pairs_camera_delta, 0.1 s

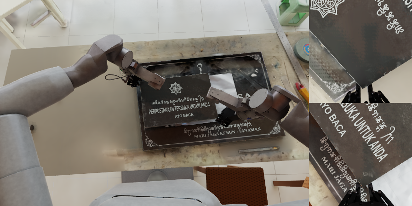R 269 63 793, -24 24 94, 46 -82 33, 14. L -70 -93 846, 16 26 95, -50 85 -15, 13. Camera 855, -2 -26 -96

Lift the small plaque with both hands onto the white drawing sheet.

R: position x=+16 y=-14 z=-8 rotation rx=+1.7 ry=-2.8 rz=-0.8 grip=-14 | L: position x=+61 y=+2 z=-14 rotation rx=-0.8 ry=+3.7 rz=+1.0 grip=-13
